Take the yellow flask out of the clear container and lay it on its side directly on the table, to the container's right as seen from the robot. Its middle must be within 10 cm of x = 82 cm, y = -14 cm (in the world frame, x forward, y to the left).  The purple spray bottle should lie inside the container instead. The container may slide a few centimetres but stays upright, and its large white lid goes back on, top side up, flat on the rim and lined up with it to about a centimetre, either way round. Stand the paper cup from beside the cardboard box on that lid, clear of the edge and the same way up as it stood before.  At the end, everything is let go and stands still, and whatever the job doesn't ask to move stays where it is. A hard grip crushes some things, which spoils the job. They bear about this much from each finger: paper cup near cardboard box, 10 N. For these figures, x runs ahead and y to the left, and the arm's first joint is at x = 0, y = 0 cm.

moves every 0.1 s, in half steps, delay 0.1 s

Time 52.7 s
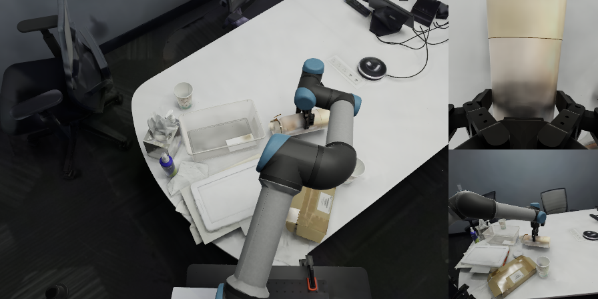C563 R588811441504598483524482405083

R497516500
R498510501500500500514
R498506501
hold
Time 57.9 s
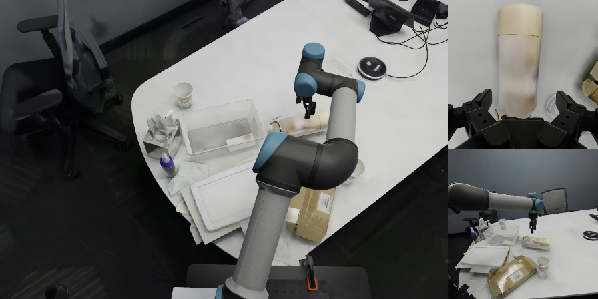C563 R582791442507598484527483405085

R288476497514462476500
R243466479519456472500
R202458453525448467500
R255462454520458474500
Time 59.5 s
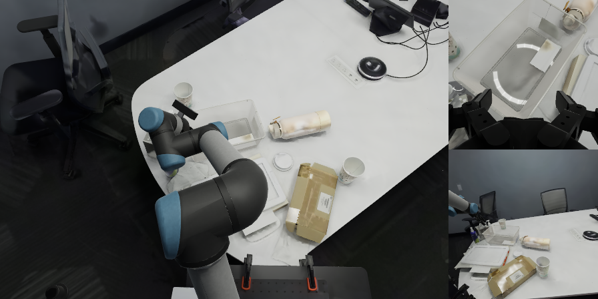C563 R475775405538585537578492437085

R373444330529468492500
R381440314532466492500
R402442318529468495500
R417446328528470496500
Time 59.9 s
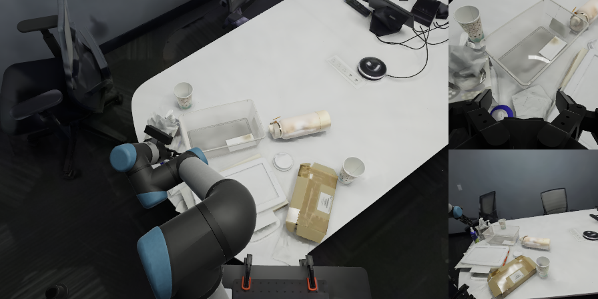C563 R457768381534577554587497450085

R440454359523476497500
R461468403516484498500
R478478441510490500500
R490486467506496501500
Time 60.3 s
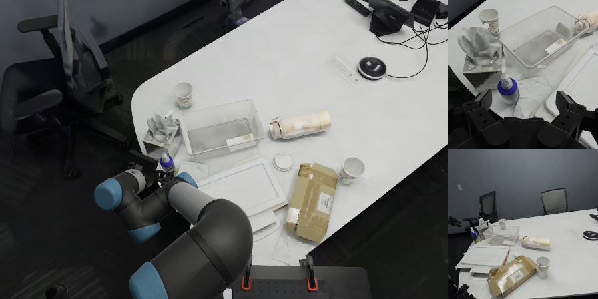C563 R450764366530572563591499458085

R495490484
R498492491
R499492496
R500494497
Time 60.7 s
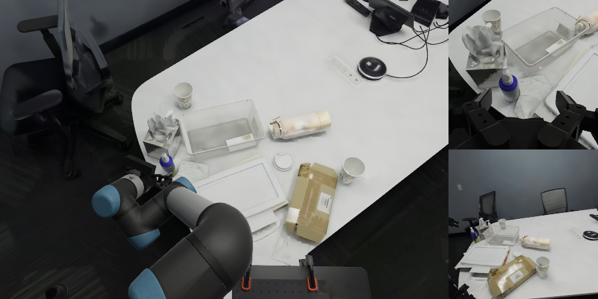C563 R449763364529571564591500459085

R500494500
hold
hold
hold
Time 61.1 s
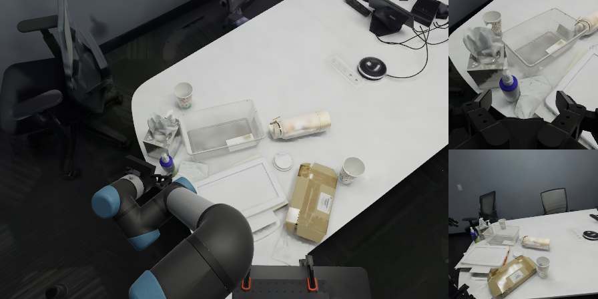C563 R449762363529571565591501459085

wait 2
R497508505502498499500
R488526520506498495500
R476552537513496494500
R465584553521494491500
R460612559528492488500
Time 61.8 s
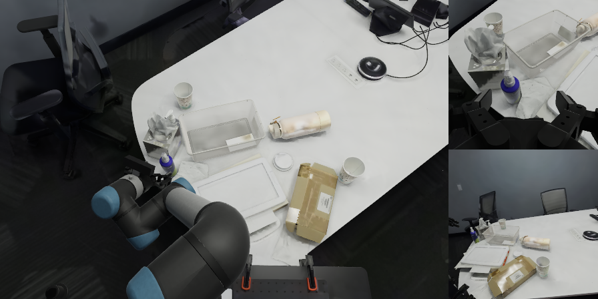C563 R448765365529569567591501459085

R462636558532492485500
R470650546534492485500
R482652532533494484500
R492640516530496486500
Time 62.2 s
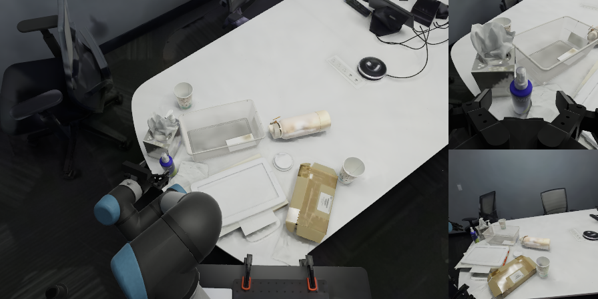C563 R443781373530556577593501463085

R499612506523498490500
R503578500515498493500
R503550498509500495500
R500530497
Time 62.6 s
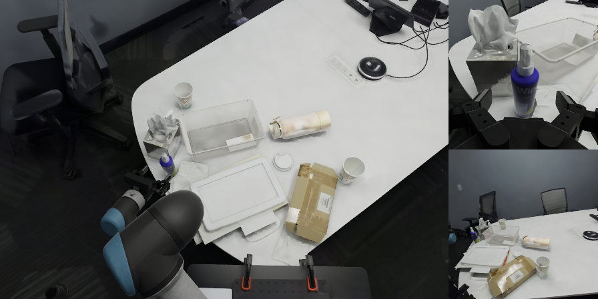C563 R443792374532548582593501464085

R500518497
R499512498
R499508498
R499506498
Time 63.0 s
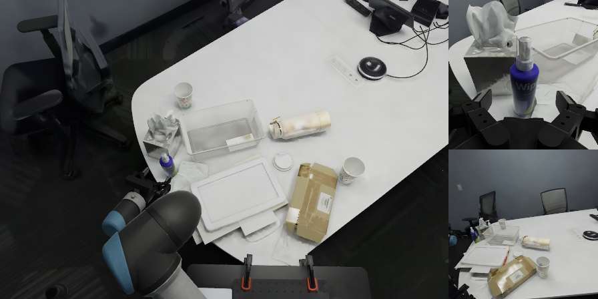C563 R443795374532547582593501463085

R500504500
hold
hold
hold
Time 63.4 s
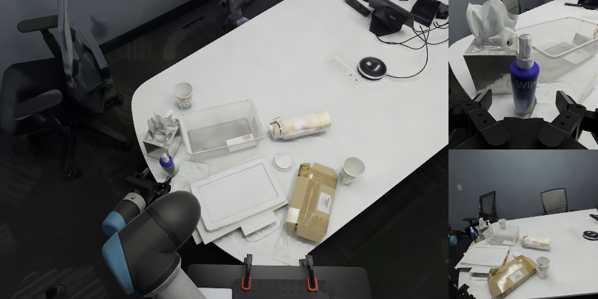C563 R443795374532547582593500463085

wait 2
R505504509500500500491
R508510519500500500491
R512516528500500500491
R516520536
R517524540498500501495
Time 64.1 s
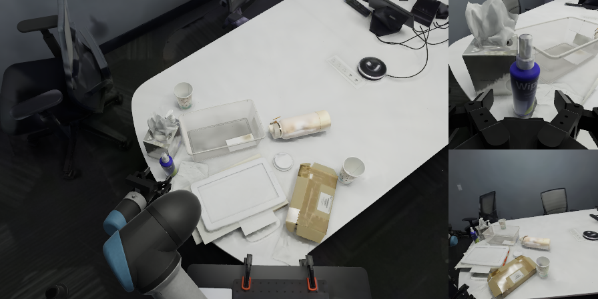C563 R444796376532547582593500464079

R515520532
R513520533
R515520534
R516522536
